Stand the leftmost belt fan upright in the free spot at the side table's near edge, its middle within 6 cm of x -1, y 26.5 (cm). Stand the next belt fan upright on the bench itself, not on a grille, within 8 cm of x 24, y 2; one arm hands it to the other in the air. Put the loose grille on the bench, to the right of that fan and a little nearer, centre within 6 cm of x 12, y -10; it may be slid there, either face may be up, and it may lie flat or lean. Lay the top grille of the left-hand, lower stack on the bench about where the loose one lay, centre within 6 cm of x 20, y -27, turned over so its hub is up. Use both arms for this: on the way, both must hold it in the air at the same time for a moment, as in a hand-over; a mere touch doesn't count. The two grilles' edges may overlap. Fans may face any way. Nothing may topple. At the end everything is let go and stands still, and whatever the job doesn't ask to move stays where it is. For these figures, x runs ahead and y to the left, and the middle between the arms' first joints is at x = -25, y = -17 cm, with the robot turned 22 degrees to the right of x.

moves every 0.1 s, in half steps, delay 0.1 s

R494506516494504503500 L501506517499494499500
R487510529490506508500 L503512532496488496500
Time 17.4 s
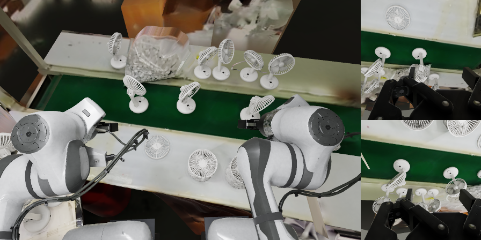C562 R565662335498588546400496502089e551617186 L432661333499588547400499499089e448618184

R473520562478514515500 L508524569491476492500
R461526591470520521500 L510532599488466489500
R450534627460526529500 L514540637484456485500
R442542653451530534500 L515548662479450481500
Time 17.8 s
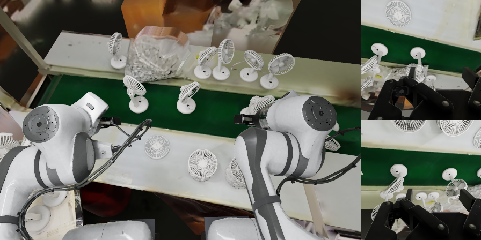C562 R562666340494591540401490509089e552610195 L433665339497589545401502489089e449611192

R439550671445532537500 L516554682476444479500
R438554679438532538500 L515558692475442477500
R437554680438534538500 L517560699475440477500
R437552680438534538500 L517558699476440476500
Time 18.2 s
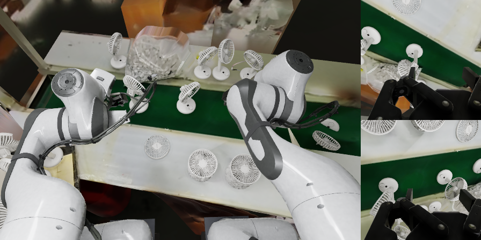C562 R551674362480596517408475531089e554594232 L435673363494594534409509460089e450595224

R438548679440534540500 L520558699478440477500
R439546677440534540500 L519558696478440477500
R441544676442534540500 L519562687478444477500
R441546676444534538500 L516566682479450481500
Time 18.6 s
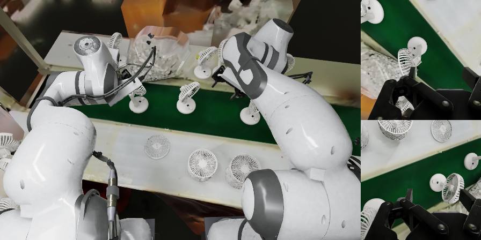C562 R543681382463593497420470552089e553595266 L438681386497597525422513438089e447592253

R442554671449528535500 L511570661482460487500
R446560667453524531500 L508570643487470491500
R455564651466518523500 L508558610491480495500
R461560635474512517500 L507544585493488499500
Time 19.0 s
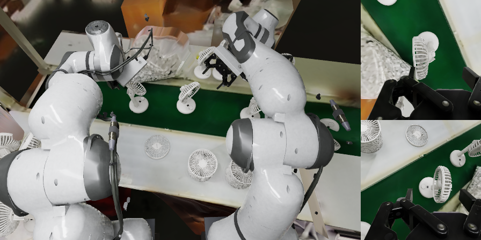C562 R533690403447583483434472570089e554610297 L439693407501598518436514424089e443599278

R470544605484508512500 L505520554494492500500
R477528579490504508500 L504500531496494502500
R488508549495502506500 L504490517
R496492529496502504500 L503486508
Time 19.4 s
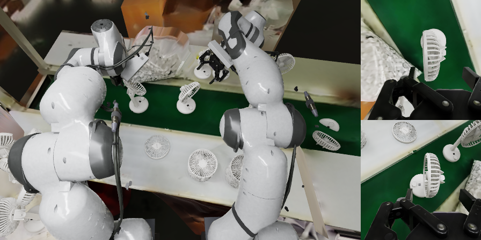C562 R528701417443579479438475575089e555627314 L440699414502599516439514422089e442604288

R499482516496502504500 L503488506
R500478508496502504500 L502490504
R499480504496502504500 L502492504
R499484501496502504500 L502496504
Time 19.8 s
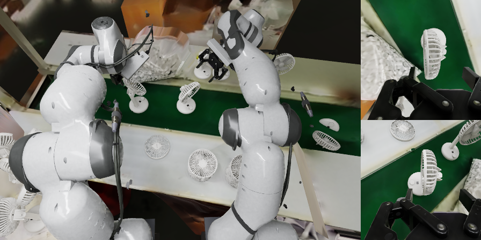C562 R528701420443579479438475575089e556632317 L440697415501599515439513421089e442604288

R499490501
R499496501
hold
hold
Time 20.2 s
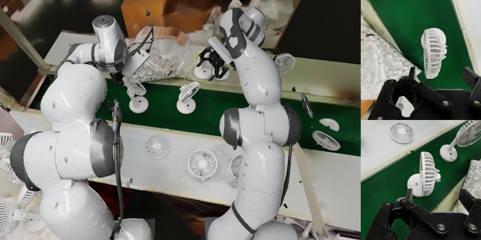C562 R528699420441578478439475576089e556633317 L440697415500599515440512421089e442604289

hold
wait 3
R491512495 L501510499
R481524488 L501520499
R468544482 L503538500
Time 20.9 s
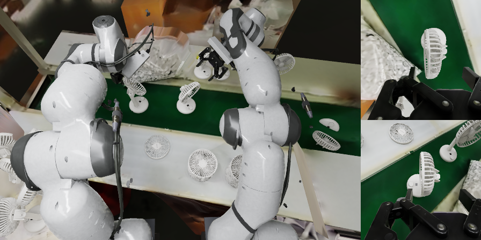C562 R528699420441578478439475576089e556633318 L440697416500599515440512421089e442605289

R456562477 L503552500501502501500
R449570473 L504562501
R447570466 L506566503
R456558465 L506558503504502498500
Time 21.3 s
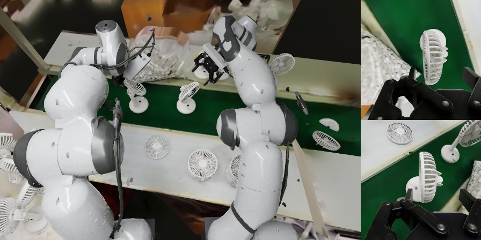C562 R522708419441577477440477577089e554633318 L441704415500599513439511421089e442606291

R466546463506500500500 L504546501
R482524470506500500500 L501528501
R495510476507500498500 L500514500
R501498482507500498460 L500506500506502500460
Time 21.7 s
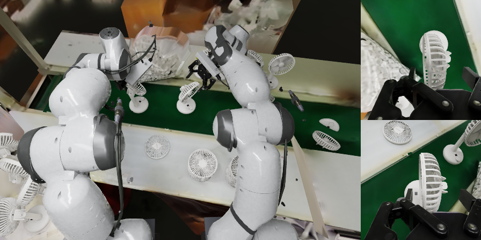C562 R516716416440577476440477577089e551632317 L441710416501599513439511421089e441608293

R503496484507500498460 L500502500506502500460
R502496486507498498460 L501504499504502501460
R501500487507498498460 L500504497504502501460
R501502484504498498460 L500504497503502500460
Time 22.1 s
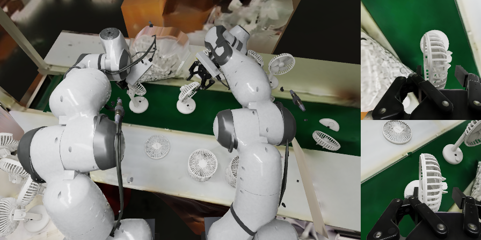C562 R516715416440577478440476577063e551630315 L441710416501599514439511422062e441608294

R502508483500500500460 L498500496503502500460
R502514483499500499460 L498498496501500501460
R504516490497500500460 L498496496501500501460
R501514493497500500462 L498496496500500500460
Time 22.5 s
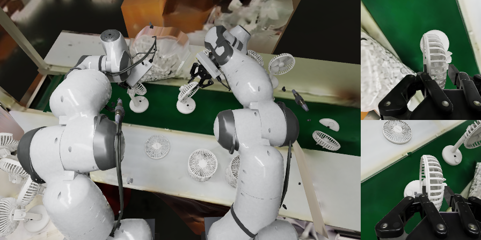C562 R516713415440578480440474576039e551627314 L442711416501599515439512422044e441607293

R500514494496498499462 L497496497500500500460
R500514494496498499462 L497496497
R500514494 L497496497
R500514494 L499496499
R500514494
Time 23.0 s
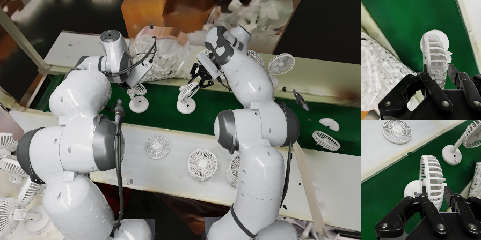C562 R516713415440578480441474576039e551626313 L441711416500599515439512422044e442607293

R500514494
R500498494 L501480501
R500482494 L501466501
R500468494 L501452501
R500454494 L501444499
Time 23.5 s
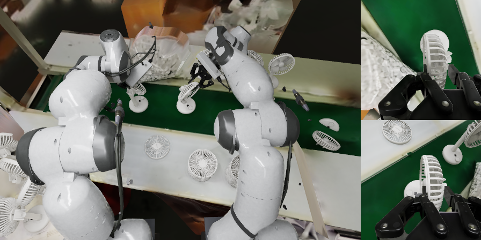C562 R516713414440577480440474576039e551626313 L441709416500599516439513422044e442606292

R501454499 L503454500
R504454504 L503468503
R506456505 L503484506
R507458507 L505492507
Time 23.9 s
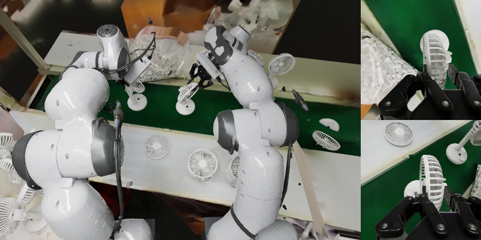C562 R515713413440577478440474576039e551626313 L441704415499599516439513422044e442605290

R506460508 L505496507
R506460508 L505496507
R506464508 L505496510
R505474507 L505496510
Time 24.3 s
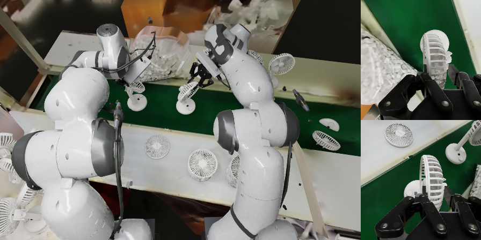C562 R515710413441577478440475576039e551626313 L441703415500599516439512422044e442605290

R504488504 L503500508
R503500503 L502504507
R501506501 L500506506
R499508501 L500504503
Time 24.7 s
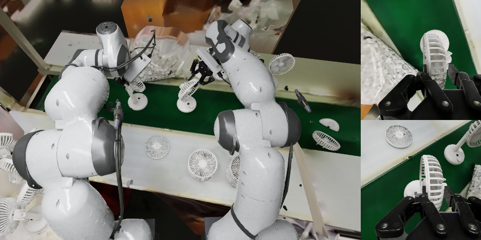C562 R516707414441578478440476576039e551625312 L441703415500599515439512422044e442605290

R499508501
R496506502
R496506502
R497504503
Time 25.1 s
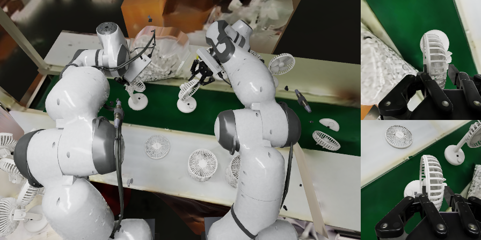C562 R516707414441578478440476576039e551625313 L441703416501599515439512422043e442606291

hold
hold
R502498504
R500498503
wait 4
R488498492 L493494481500508500490
R474496481 L487490464500516500490
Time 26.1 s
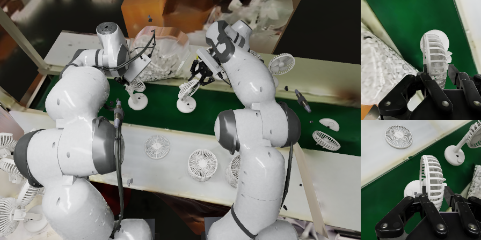C562 R516708414441577478440476576039e551625313 L441703416501599515438512422043e442605290

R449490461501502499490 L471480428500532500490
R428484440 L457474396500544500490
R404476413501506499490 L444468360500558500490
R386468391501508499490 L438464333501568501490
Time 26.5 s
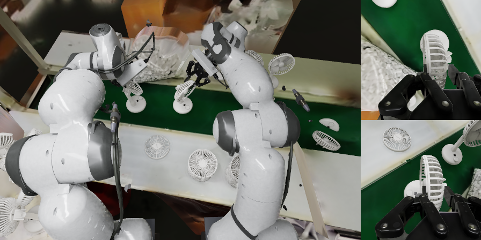C562 R509707412441577478439475575039e549623310 L438701409504599514426512433043e442602284

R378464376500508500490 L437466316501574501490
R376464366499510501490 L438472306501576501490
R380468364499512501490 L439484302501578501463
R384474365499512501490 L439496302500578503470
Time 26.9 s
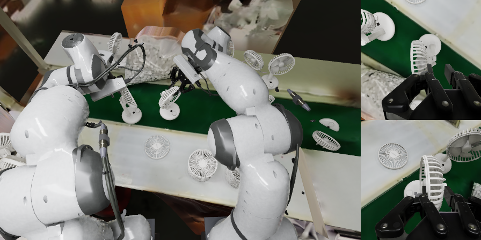C562 R490703399441578479439475575039e543612300 L428694387509599513407513465028e442594266

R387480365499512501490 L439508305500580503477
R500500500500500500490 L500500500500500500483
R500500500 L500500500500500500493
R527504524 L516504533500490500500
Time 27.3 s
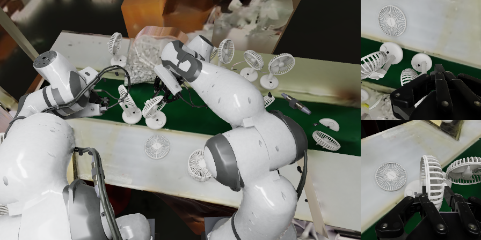C562 R474700387441578479440474575039e540606291 L419691367512599511401513494001e445591250

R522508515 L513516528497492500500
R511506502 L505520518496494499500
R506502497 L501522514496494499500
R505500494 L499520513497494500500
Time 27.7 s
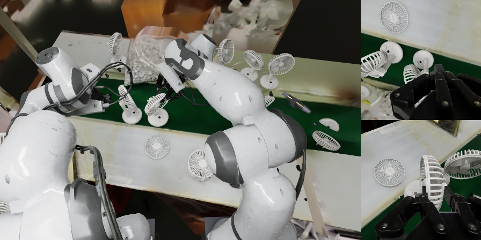C562 R477701389441578480441474576039e540607293 L421690369512599511401513493001e445591251

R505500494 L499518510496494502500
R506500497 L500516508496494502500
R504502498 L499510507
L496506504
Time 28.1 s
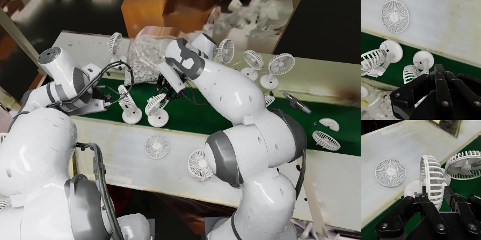C562 R477701389441578479440475576039e540607293 L422692370513599510401514491001e445592253

L493502502
L490500499
L491498498
L494498497
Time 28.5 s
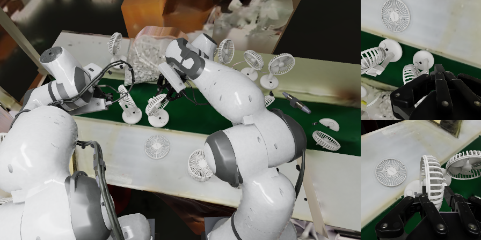C562 R477702388441578479439475575039e540607293 L422693371512599510401513490001e445592254

L497498497
hold
hold
hold
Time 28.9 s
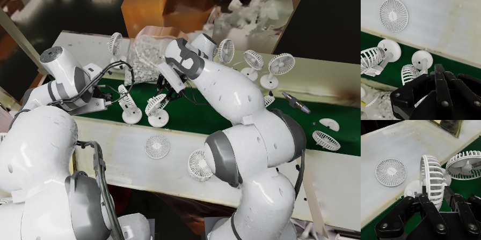C562 R477702388441578479439475575039e540607293 L421693371511599510401512490001e445592254

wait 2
L505496513500494500521
L510494528500488500521
L521492557500478500540
L527494584499470499540
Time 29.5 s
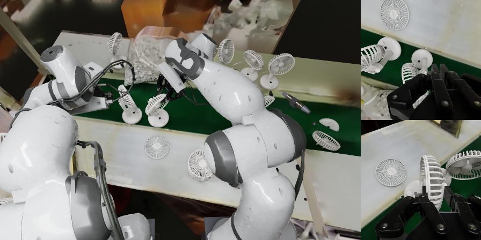C562 R477702388441578479439475575039e540607293 L422692372511599510402512486017e445592255

L534512612497462500540
L539530630496456499540
L537550628496458499540
L536564621494462497540
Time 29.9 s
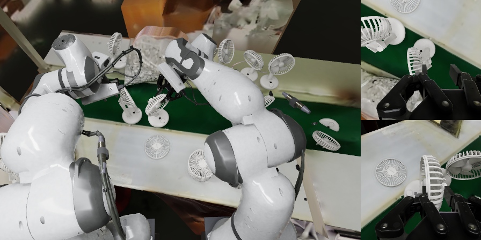C562 R477702388441578479439475575039e540607293 L427691385508599512406511468054e443593263

L525560598497470497530
L518550578497476497521
L510530552499486499512
L504516531499492499500
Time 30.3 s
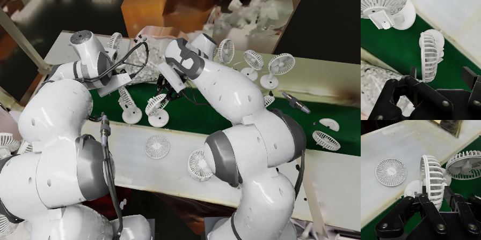C562 R477702388441578479439475575039e540607293 L431699398507599512413512453089e441598276

L502506518
L501504511
L502504510
L502506507
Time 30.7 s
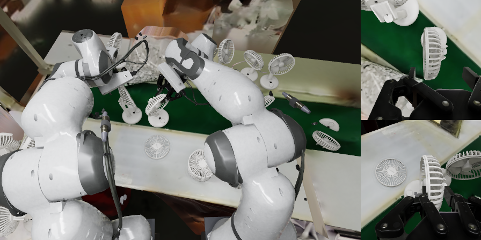C562 R477702388441578479439475575039e540607293 L431699400507599513414512451089e440599278

L503506506
L502506504
L499504501
hold
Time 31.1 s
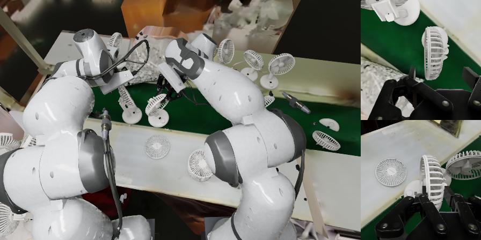C562 R477702388441578479439475575039e540607293 L431700401507599512414512451089e440599279

hold
L498498496
L501498496
L501498496
